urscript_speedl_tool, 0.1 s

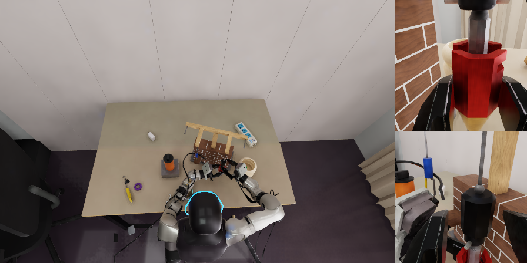R 166 982 459, -74 0 67, 67 1 74, 49. L 163 1068 465, 97 -2 25, 25 1 -97, 34. Camera 1189, 2 83 56, 100 -3 0

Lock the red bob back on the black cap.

speedl(in_tool([0.000, 0.002, 0.007, 0.00, 0.00, 0.00]), a=5) # right
rq_move(100) # right
speedl(in_tool([0.024, 0.005, 0.004, 0.00, 0.00, 0.00]), a=5) # left
rq_move(255) # left
